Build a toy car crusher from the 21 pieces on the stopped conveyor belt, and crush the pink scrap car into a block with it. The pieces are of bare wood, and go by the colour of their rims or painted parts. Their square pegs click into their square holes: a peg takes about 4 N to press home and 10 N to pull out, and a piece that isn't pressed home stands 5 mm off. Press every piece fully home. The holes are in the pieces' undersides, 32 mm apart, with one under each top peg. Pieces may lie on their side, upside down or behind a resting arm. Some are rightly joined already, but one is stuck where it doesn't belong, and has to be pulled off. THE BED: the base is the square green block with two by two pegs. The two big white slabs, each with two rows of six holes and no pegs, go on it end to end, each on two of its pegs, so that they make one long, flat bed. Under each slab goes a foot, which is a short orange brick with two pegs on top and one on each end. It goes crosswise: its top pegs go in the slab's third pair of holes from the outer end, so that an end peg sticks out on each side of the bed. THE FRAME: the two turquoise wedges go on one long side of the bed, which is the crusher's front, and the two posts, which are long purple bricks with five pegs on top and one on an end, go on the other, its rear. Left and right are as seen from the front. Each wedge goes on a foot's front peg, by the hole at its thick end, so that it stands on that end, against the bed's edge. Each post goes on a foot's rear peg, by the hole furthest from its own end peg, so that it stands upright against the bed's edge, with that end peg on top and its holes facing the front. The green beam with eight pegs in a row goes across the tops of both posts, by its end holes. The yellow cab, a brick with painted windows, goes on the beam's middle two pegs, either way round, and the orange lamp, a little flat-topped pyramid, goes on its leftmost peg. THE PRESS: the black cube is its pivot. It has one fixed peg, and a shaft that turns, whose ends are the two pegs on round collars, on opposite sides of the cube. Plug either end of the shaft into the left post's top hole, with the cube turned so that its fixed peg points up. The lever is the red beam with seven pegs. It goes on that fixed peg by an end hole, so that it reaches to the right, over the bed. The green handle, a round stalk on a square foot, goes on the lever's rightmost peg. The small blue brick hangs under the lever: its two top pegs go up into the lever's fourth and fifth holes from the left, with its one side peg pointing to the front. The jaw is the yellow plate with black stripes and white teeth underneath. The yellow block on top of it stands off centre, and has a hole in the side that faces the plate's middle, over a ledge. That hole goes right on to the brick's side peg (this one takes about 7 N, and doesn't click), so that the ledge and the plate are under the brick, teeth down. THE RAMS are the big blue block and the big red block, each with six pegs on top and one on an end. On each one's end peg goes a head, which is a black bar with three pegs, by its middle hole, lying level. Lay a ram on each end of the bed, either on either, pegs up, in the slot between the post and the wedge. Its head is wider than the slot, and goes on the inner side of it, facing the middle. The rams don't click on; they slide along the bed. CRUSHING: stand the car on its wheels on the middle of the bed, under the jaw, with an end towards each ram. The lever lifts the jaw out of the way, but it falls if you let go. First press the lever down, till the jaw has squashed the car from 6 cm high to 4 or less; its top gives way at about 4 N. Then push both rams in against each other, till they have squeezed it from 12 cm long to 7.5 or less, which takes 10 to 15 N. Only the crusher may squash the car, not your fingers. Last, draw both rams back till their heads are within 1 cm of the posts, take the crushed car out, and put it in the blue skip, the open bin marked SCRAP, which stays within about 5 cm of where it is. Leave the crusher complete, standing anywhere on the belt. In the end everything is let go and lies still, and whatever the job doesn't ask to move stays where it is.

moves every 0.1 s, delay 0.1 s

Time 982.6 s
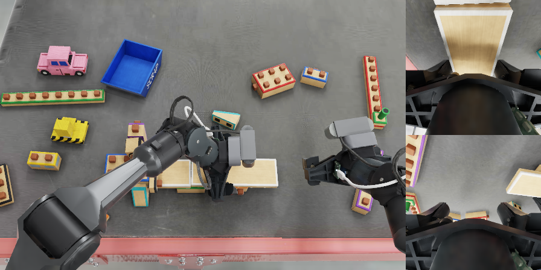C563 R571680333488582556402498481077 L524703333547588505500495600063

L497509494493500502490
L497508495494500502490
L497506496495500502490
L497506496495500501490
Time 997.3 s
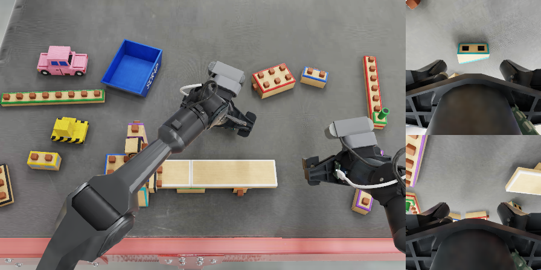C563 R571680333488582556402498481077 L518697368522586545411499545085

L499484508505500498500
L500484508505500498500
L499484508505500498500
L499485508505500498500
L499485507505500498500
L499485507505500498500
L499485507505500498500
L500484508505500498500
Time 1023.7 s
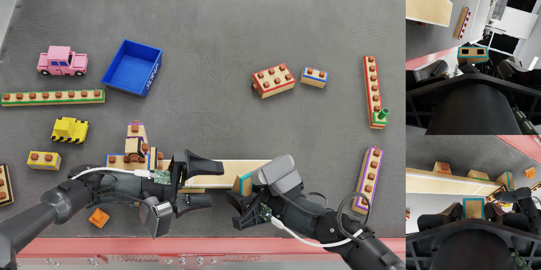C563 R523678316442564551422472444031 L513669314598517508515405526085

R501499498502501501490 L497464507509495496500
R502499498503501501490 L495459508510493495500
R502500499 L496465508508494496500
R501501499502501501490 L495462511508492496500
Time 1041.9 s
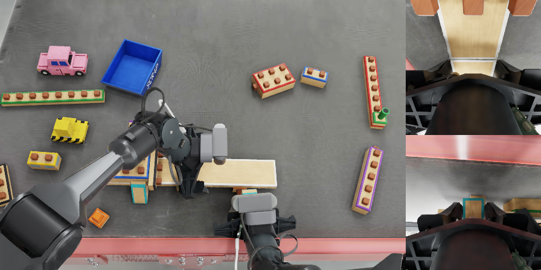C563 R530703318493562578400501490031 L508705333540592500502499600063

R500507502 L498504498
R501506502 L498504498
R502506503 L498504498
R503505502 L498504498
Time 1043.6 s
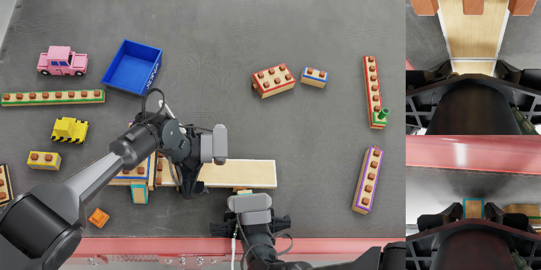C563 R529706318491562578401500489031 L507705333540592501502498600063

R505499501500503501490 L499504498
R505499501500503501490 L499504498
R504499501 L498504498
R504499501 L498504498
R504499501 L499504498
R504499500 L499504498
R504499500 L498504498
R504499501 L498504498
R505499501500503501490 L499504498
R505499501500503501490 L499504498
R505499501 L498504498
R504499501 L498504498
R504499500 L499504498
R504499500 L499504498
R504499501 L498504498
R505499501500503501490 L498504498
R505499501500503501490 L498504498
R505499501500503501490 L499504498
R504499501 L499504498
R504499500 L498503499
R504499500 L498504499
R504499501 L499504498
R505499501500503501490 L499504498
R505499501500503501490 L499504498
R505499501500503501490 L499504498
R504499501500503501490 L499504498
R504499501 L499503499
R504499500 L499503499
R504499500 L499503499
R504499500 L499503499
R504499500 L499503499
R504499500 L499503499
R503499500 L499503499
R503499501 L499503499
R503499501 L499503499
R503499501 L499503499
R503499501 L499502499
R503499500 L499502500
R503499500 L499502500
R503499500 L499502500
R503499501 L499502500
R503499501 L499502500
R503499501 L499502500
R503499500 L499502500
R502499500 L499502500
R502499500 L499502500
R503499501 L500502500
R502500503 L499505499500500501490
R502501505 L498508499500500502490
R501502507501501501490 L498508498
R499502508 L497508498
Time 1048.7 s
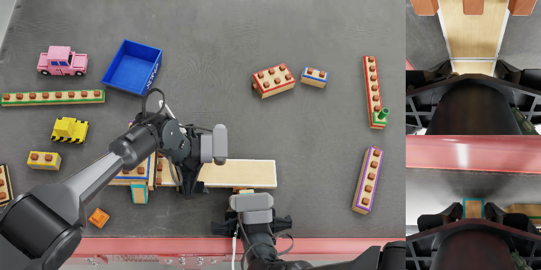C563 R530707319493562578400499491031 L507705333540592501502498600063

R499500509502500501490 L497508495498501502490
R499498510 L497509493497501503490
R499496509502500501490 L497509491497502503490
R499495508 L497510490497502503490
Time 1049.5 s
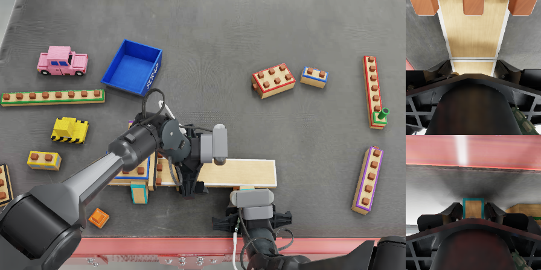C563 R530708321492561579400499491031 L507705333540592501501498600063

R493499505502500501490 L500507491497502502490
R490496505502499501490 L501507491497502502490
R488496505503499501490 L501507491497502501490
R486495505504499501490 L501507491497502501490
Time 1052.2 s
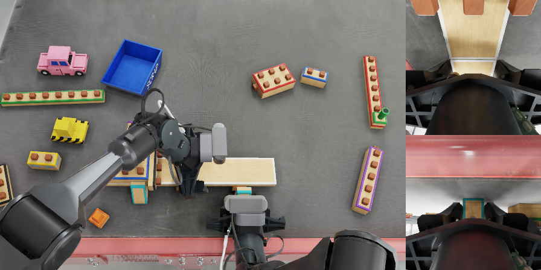C563 R529708322500553585400500500031 L507705334540592502500498600063

R499498505499493503490 L498510487496505503490
R496498504500492502490 L499510486496506503490
R494498504500494502490 L499510485496506503490
R492497503500497502490 L499510485496506504490
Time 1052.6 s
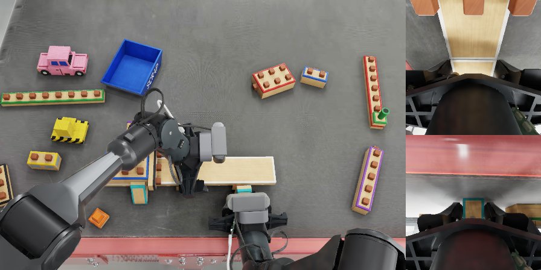C563 R529708323493554584400499492031 L507705334540592502498498600063

R491497503501498502490 L499510485496506504490
R490498503502499502490 L499510485496506503490
R489497503503500502490 L499510485496506503490
R488497503504501503490 L499510485496506504490
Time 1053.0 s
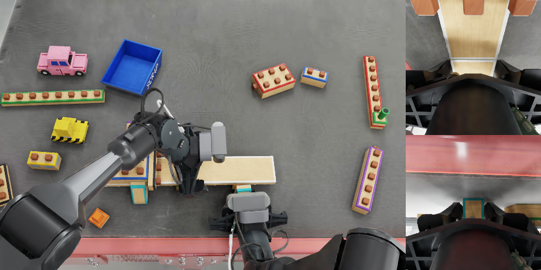C563 R529708323492554584400499491031 L507705334540592503498498600063

R489497504503503504490 L499510484496507504490
R491496504502504505490 L499510484496507503490
R495497504501506502490 L499510484496507503490
R498496504501507499490 L499510484496508503490
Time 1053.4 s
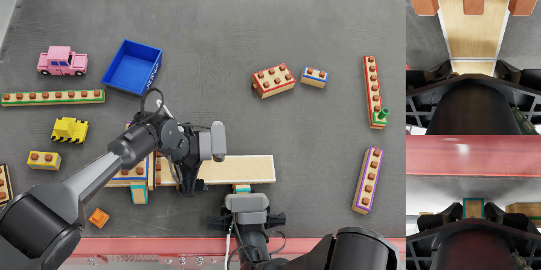C563 R528708324495551586400499494031 L507705335540592503497498600063

R498496504501506499490 L499510483496508503490
R500496504502504501490 L499510483496508503490
R502496505502503502490 L499510483496508503490
R501495505502502502490 L499510483496508503490
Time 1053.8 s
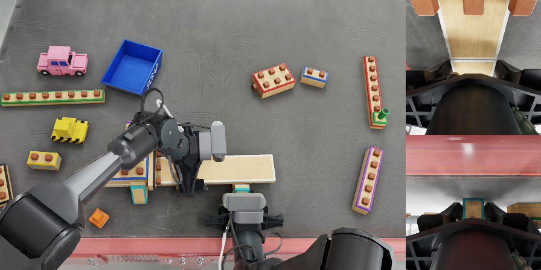C563 R528708324499552585400500499031 L507705335540592503497498600063

R499495506502501502490 L499510483496508503490
R499495506502501502490 L499510483496508503490
R500495505502501502490 L499510483496508503490
R500495505502501502490 L499510483496508503490
R500495505502501502490 L499510483496508503490
R500495505502501502490 L499510483496508503490
R499495505502501502490 L499510483496508503490
R500495505502501502490 L499510483496508503490
R500495505502501502490 L499510483496508503490
R500495505502501502490 L499510483496508503490
R499495505502501502490 L499510483496508503490
R499495505502501502490 L499510483496508503490
R499495505502501502490 L500510483496508503490
R500495505502501502490 L499510483496508503490
R499496503502500501490 L499509486497506503490
R499497501501499501490 L499509489498505503490
R499497499500498500490 L499508492498503503490
R499498497499497500490 L498507495499502502490
R499499495499496500490 L498507497499501502490
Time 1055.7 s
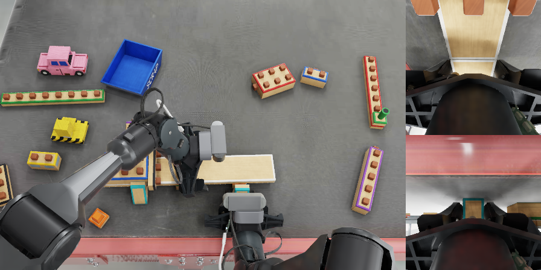C563 R528708324498552585400499499031 L507705335540592503497498600063

R499499495499496500490 L498507498
R500499496 L498507497
R501499497 L498507497
R501499497 L498507497
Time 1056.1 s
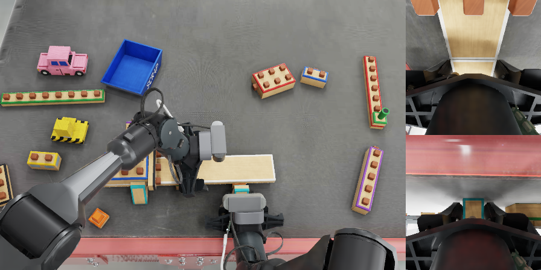C563 R528708323496552585400500496031 L507705335540592503497498600063

R500499497 L498507497
R500499497 L498507497
R500499497 L498507497
R501499497 L498507497
R501499498 L498507497
R501499498 L498507497
R501499497 L498507497
R500499497 L498507497
R500499497 L498507497
R501499497 L498507497
R501499497 L498507497
R501499498 L498507497
R501499498 L498507497
R500499497 L498507497
R500499497 L498507497
R500499497 L498507497
R501499498 L498507497
R501499498 L498507497
R501499497 L498507497
R500499497 L498507497
R500499497 L498507497
R501499497 L498507497
R501499498 L498507497
R501499498 L498507497
R500499497 L498507497
R500499497 L498507497
R500499497 L498507497
R501499498 L498507497
R501499498 L498507497
R501499498 L498507497
R500499497 L498507497
R500499497 L498507497
R500499498 L498507497
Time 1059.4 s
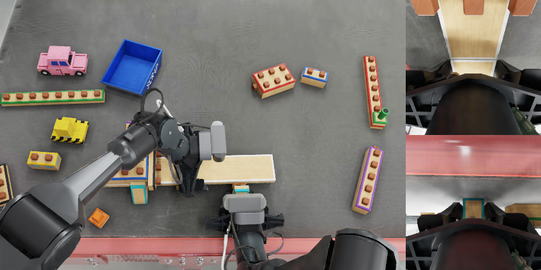C563 R528708323496552585400500495031 L507705335540592503497498600063

R501499498 L498507497
L498507497
L498507497
L498507497
L498507497
L498507497
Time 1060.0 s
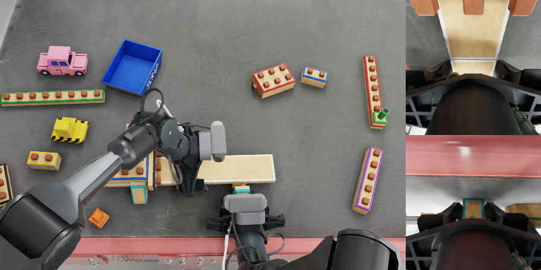C563 R528708323496553585400500495031 L507705335540592503497498600063

L498507497
L498507497
L498507497
R498500501 L498507497
R497501502 L498507497
R497500502 L498507497
R497500502 L498507497
R497500502 L498507497
R497500502 L498507497
R497500502 L498507497
R497500502 L498507497
R498500502 L498507497
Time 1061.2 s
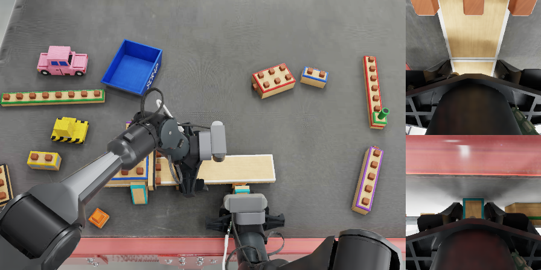C563 R528708323495553585400499495031 L507705335540592503497498600063

L498507497
L498507497
L498507497
L498507497
L498507497
L498507497
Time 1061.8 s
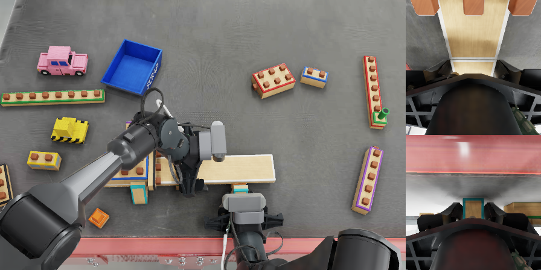C563 R527708323495553585400499495031 L507705335540592503497498600063

L498507497
L498507497
R501501500 L498507497
R501502501 L498507497
R501502502 L498507497
R501501503 L498507497
R501501503 L498507497
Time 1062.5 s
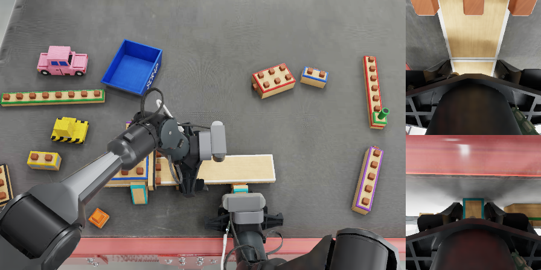C563 R527708323495553585400500495031 L507705335540592503497498600063

R500501503 L498507496
R500500504 L498507496499501502490
R500500505 L498508495499501502490
R500499506 L498508495498502503490
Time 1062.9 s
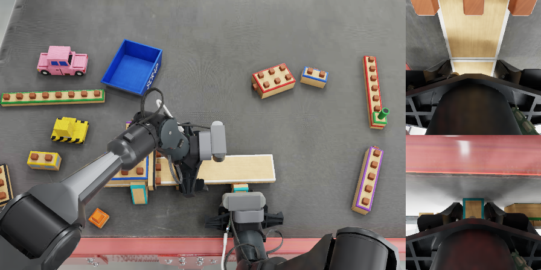C563 R527708324495553585400500495031 L507705335540592503496498600063

R500499506 L498508493498502503490
R500498506501500500490 L498508492498503503490
R500498506 L498508492497503503490
R501498506 L498508492497503503490
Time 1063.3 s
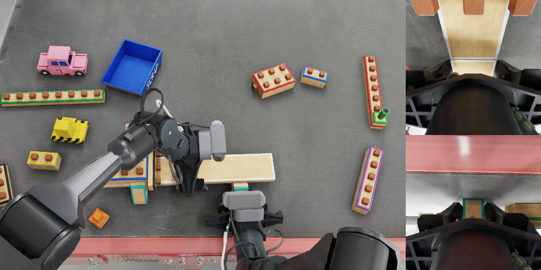C563 R527708324495553585400499495031 L506705335540592504495498600063

R501498506 L498508492497503503490
R500498506 L498508491497504503490
R501498505 L499508491497504503490
R501498505 L499508491497504503490
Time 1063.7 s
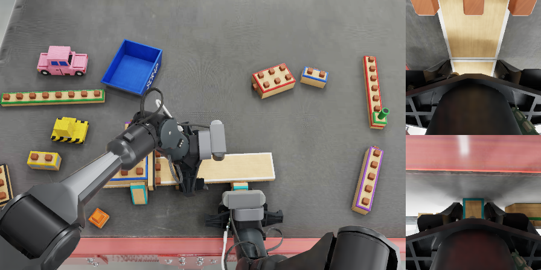C563 R527708325495553585400499494031 L506705335539592504495498600063

R501498505 L499508491497504503490
R501498505 L499508491497504503490
R501498505 L499508491497504503490
R501498505 L499508491497504503490
R501498505 L499508491497504503490
R501498505 L499508491497504503490
R501498505 L499508491497504503490
R501498505 L499508491497504503490
R500500501 L499508491497504503490
R500501496499501500490 L499508491497504503490
R500502496 L499508491497504503490
R501504496 L499508491497504503490
R501505497 L499508491497504503490
R501506497 L499508491497504503490
R501505499 L499508491497504503490
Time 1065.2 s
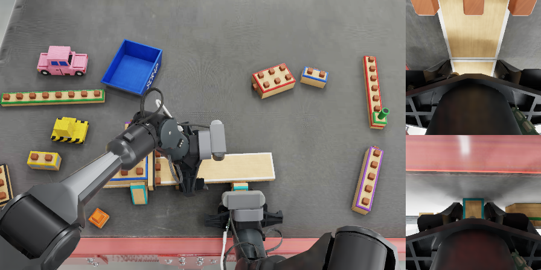C563 R527708324496552585400500495031 L506705335539592504495498600063

R501505500 L499508491497504503490
R501504502499500500490 L499508491497504503490
R500504503 L499508491497504503490
R500504504 L499508491497504503490
R500504506 L499508491497504503490
R500503506500500500490 L499508491497504503490
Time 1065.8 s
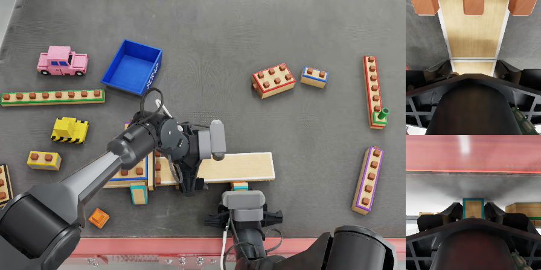C563 R527708325496552585400499495031 L506705336539592504494498600063

R500503507 L499508490498504503490
R501503506 L499508490498505502490
R501503505 L499508490498505502490
R501503504 L499508490498506502490
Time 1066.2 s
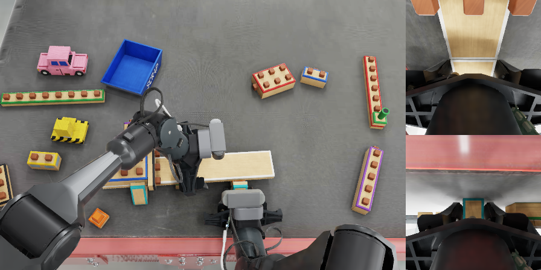C563 R527708325495552586400499494031 L506705336539592504493498600063

R501503504 L500508489498506502490
R501503504 L499508489498506502490
R501503504 L499508490498506502490
R501503504 L499508489498506502490
R501503504 L499508489498506502490
R501503504 L499508490498506503490
R501503504 L499508490498506502490
R501503504 L500508489498506502490
R501503504 L499508489498506502490
R501503504 L499508490498506502490
R501501501 L499507493498504502490
R501500498 L498507495499502502490
R500499496 L498507497499501502490
R500499495 L498507498499500502490
R503499496497496500490 L498507498
R504498498495491501490 L498507497
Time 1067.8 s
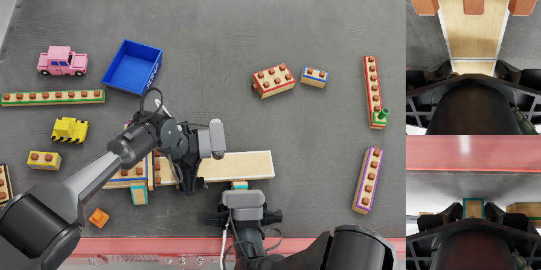C563 R527708325495552585400499495031 L506705336539592504493498600063

R505498499493487501490 L498507497
R505498500493486501490 L498507497
R502498499495490500490 L498507497
R500498498498494500490 L498507497
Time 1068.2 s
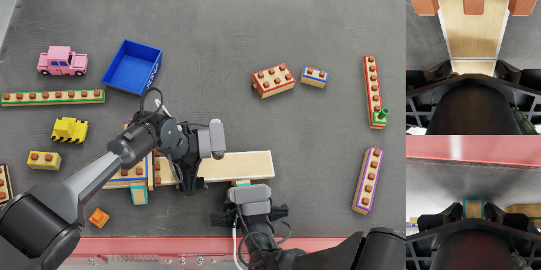C563 R528708325485559579402497483031 L506705336539592504493498600063

R500498498 L498507497
R501498498 L498507497
R501498498 L498507497
R501498498 L498507497
